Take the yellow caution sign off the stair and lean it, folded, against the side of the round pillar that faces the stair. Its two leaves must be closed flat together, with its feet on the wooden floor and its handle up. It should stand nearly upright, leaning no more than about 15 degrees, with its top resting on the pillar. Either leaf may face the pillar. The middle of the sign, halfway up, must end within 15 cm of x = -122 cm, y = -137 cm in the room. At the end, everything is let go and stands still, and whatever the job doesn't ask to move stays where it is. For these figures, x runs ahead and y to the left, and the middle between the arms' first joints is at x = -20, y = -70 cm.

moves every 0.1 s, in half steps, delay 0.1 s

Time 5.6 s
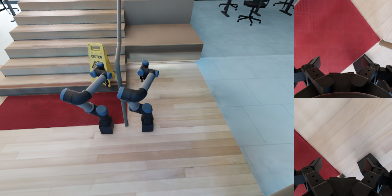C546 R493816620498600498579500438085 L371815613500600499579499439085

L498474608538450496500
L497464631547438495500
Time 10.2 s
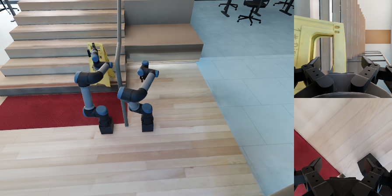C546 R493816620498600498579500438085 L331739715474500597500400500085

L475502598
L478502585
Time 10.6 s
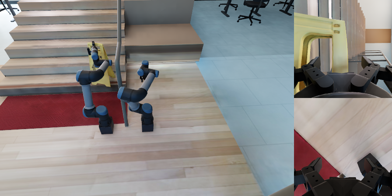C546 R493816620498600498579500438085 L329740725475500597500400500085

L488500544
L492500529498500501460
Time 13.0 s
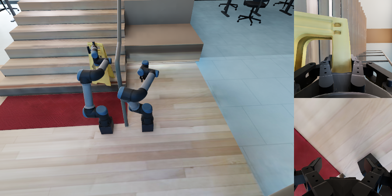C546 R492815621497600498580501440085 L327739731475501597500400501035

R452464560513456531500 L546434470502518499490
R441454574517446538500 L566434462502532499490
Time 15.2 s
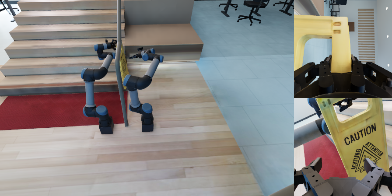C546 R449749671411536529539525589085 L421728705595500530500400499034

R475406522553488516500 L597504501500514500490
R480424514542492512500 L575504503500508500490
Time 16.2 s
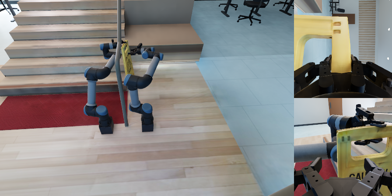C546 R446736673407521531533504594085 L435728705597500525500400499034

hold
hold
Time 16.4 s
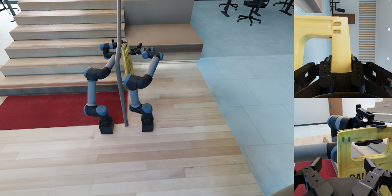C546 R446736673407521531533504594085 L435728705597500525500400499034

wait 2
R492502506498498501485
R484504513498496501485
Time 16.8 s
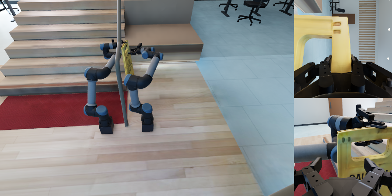C546 R445736673407521531533504594085 L435728705597500525500400499034

R468508521498490501485
R454510525500482500490
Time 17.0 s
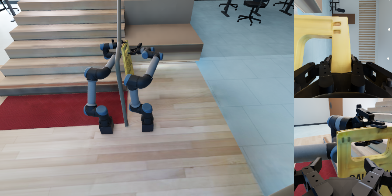C546 R444736674407521530532504595076 L435728705597500525500400499034

R436516528501478502494
R420518529501476502500
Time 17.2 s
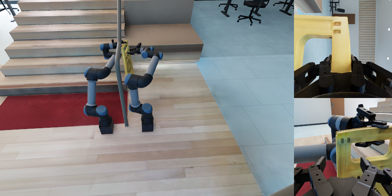C546 R442737676406521528529504596070 L435728705597500525500400499034

R420520524500480500500
R425518520500486500500
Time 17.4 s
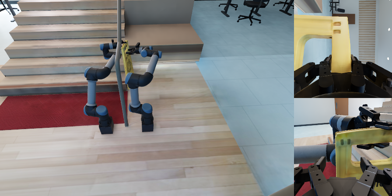C546 R437738678405521522523504597070 L435728705597500525500400500034

R437514514500492500492
R449512510500496500492
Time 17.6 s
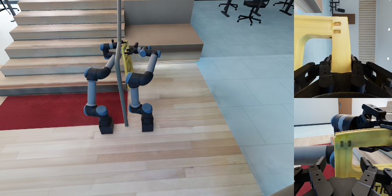C546 R432739679404521519520504598070 L435728705597500525500400500034

R461510506498498501485
R471510505498500501485
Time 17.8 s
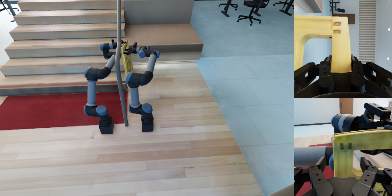C546 R429739679404521519520503598065 L435728705597500525500400500034

R481508503498500501482
R487508502498500501485
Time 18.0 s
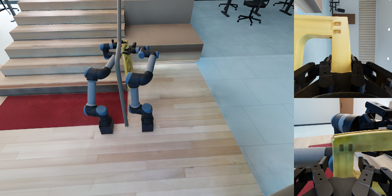C546 R428739680404521519520504598058 L435728705597500525500400499034

R494508501498500501485
R496508502498500501488
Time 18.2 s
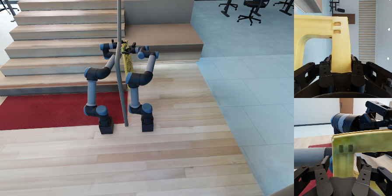C546 R427739680404521519520504598050 L434728705597500525500400499034

R498506501498500501489
R498506501498500501492
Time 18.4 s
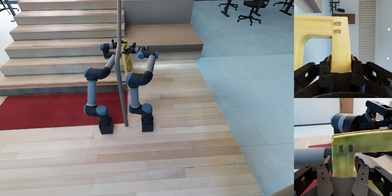C546 R427740680404520519520504598044 L434728705597500525500400499034

R500506500500500500460
R500504500500500500460
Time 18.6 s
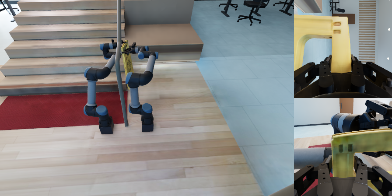C546 R427740680404520518520504598042 L434728705597500525500400499034

R500504500500500500460
R500502500500500500461
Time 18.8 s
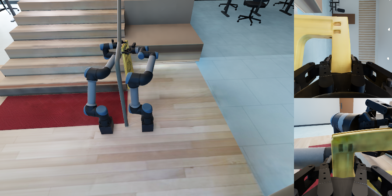C546 R427740680404520518520504598039 L434728705597500525500400499034

R500502500499500498461
R500502500499500498461
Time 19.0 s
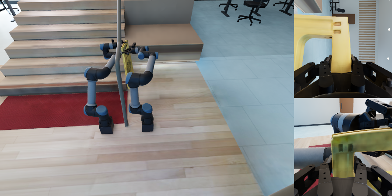C546 R427740680404520519520504598039 L434728705597500525500400499034

hold
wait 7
L500500500500500500538
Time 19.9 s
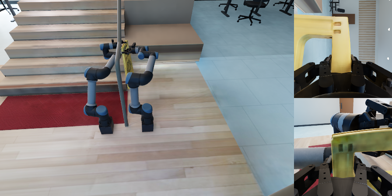C546 R427740680404520519520504598039 L434728705597500525500400499034

L500500500500500500538
L500500500500500500538
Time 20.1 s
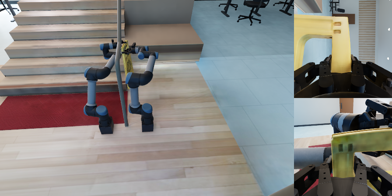C546 R427740680404520519520504598039 L434728705597500525500400499034

L500500500500500500538
L500500500500500500533
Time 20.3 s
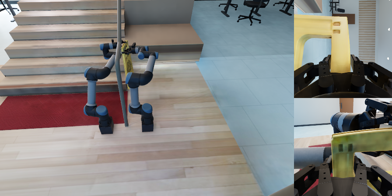C546 R427741680404521518520504598039 L434728705597500525500400499055

L501500502500500500517
R501496497 L499502503
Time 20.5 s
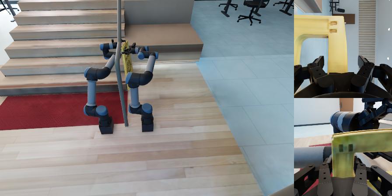C546 R427741680404521518520505598039 L434728705597500525500400499072

R501494497 L499502503
R501494497
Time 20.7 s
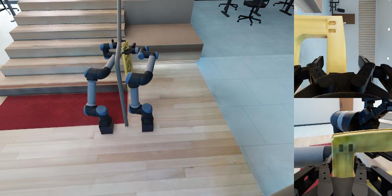C546 R427741680404521518520505598039 L434728705597500525500400499072

R499492498
R500492500 L501504502
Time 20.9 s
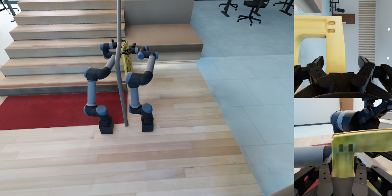C546 R427741680404521518520505598039 L434728705597500525500400499072

R500494500 L501504502
R500494500 L501504502
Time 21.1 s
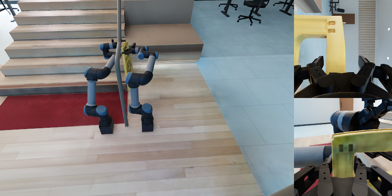C546 R427741680404521518520505598039 L434728705597500525500400499072

R500496500 L501504502
R512498501501502502490 L483504497498494501500
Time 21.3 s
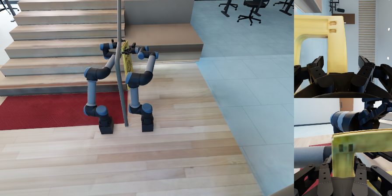C546 R427741680404521518520504598039 L434728705597500525500400499072

R523500502500504500490 L468504494498488501500
R550502506500508500490 L445502483500480500500
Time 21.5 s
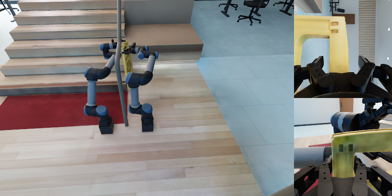C546 R427740680404521519520504598039 L434728705597500526500400500072

R572504511500512500490 L426498472500472500500
R606508514498518501490 L407496457502466499500
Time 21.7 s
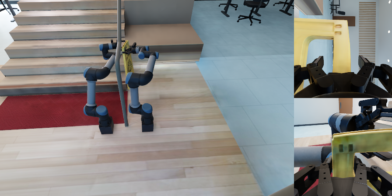C546 R429740680404521520521504598039 L431729705596500529500400500072

R631510519498524501490 L394494446502460499500
R665516520498532501490 L390494437500458500500
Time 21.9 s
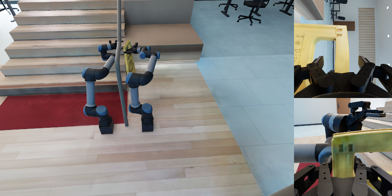C546 R437740681405521524525503597039 L425729702593500537500400500072

R692520522498540501490 L391494430500458500500
R716526519498548501490 L402494430500462500500
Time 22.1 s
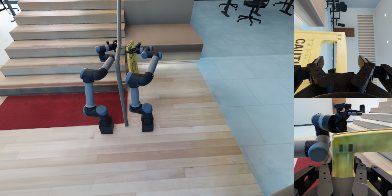C546 R444740682406520529530503595039 L420729700590500543500400500072

R730530517498552501490 L412494432500468500500
R738534510498556501490 L430496441502474499500
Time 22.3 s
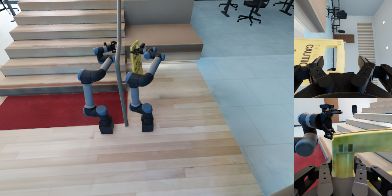C546 R456741684410520537539503592039 L414729696586501550500400500072

R743536503498560501490 L444496450502480499500
R746540495498562501490 L462496465502486499500
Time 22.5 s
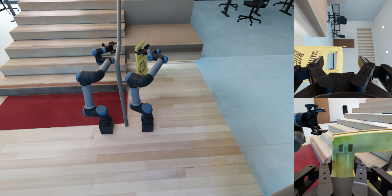C546 R474743685416520550552503585039 L409729692583500556500400500072

R746540486498564501490 L477496476502490499500
R746542477498564501490 L486494485
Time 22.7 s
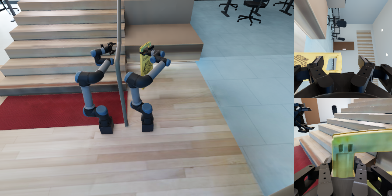C546 R489745685423520561563503578039 L407729690581500558500400500072

R744542469498566501490 L493494490
R743544458498566501490 L496494493
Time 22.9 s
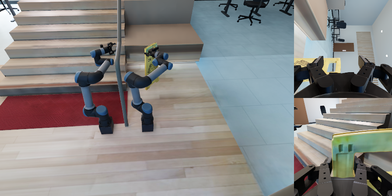C546 R504747684432520570572503569039 L406729689581500559500400500072

R742544448498568501490 L497494495
R740544438498568501490 L497496495
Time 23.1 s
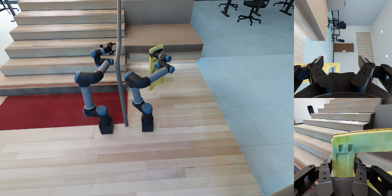C546 R518749681442520579581503558039 L406728689580500559500400500072

R737544428498568501490 L498496496
R733544416498568501490
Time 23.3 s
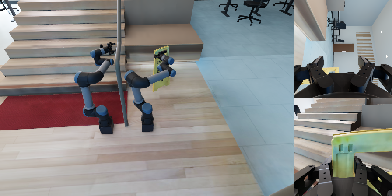C546 R533751678454520586589503546039 L406728689580500560500400499072

R732544408499568503490
R726544398499570503490
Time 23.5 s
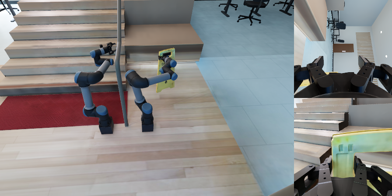C546 R546753673467521592594503533039 L406728688580500560500400499072

R723542388499570503490
R718542377499570503490
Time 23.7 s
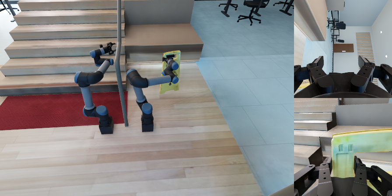C546 R560755667480520596598503519039 L405728688580500560500400499072

R714540368499568503490
R706540358499568503490
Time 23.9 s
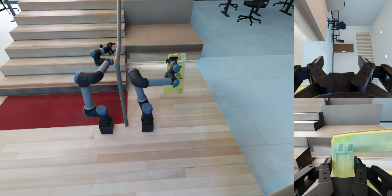C546 R573756659494520598600503505039 L405728688580500560500400499072

R703540351499566503490
R696540341499566503490
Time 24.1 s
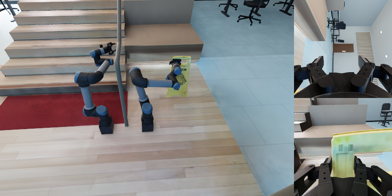C546 R585758651508520598600503491039 L405728688580500560500400499072

R689540333499566503490
R680540324499566503490
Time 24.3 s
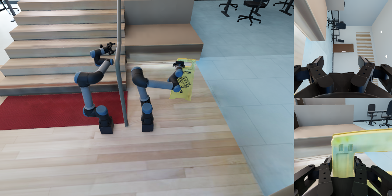C546 R597760642521520596598503478039 L405728688580500560500400499072

R674538316499566503490
R666538309499564503490
